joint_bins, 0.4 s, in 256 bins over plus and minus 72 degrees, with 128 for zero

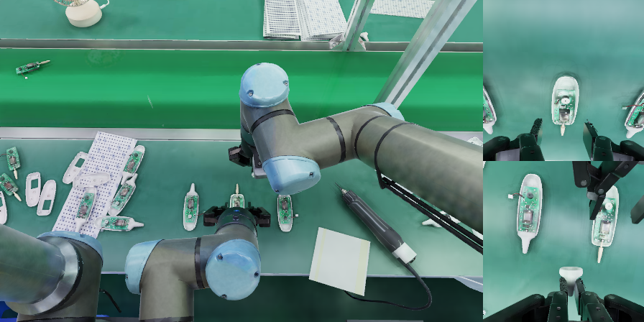R joints 108 -81 122 -134 -91 12, 409 -31 78, 5 1 -100, -12 99 0, 12. L joints 5 -90 149 -154 -55 277, 311 13 54, 57 0 -82, 1 100 0, 49. Camera 73 2 770, 45 0 -89, 1 -100 0

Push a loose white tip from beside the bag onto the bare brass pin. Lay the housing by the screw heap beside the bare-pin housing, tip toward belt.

133 141 124 119 128 143 0 128 128 128 128 128 128 146
